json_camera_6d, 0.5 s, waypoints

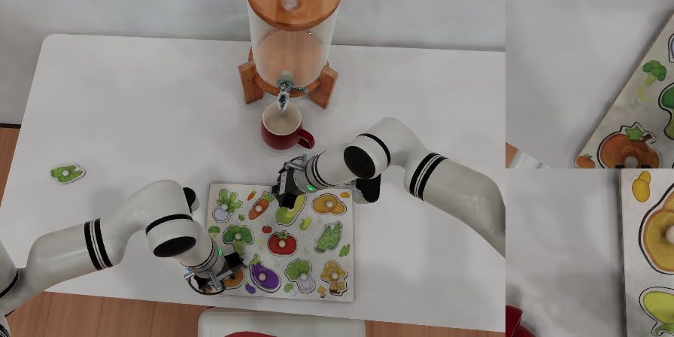R 51 44 840, -35 21 91, -14 95 -27, 0. L -53 208 777, 16 44 88, 87 -49 9, 19. Camera 836, -5 -28 -96
{"right": {"position": [0.051, 0.044, 0.840], "rotation": [0.927, 0.221, 0.304, -0.138, 0.952, -0.272], "gripper": 0.000}, "left": {"position": [-0.053, 0.208, 0.777], "rotation": [-0.470, -0.753, 0.462, 0.869, -0.487, 0.091], "gripper": 0.019}}

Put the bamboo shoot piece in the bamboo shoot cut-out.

{"right": {"position": [0.051, 0.044, 0.840], "rotation": [0.928, 0.220, 0.300, -0.137, 0.952, -0.275], "gripper": 0.000}, "left": {"position": [-0.211, 0.127, 0.798], "rotation": [-0.496, -0.842, 0.210, 0.868, -0.487, 0.098], "gripper": 0.023}}
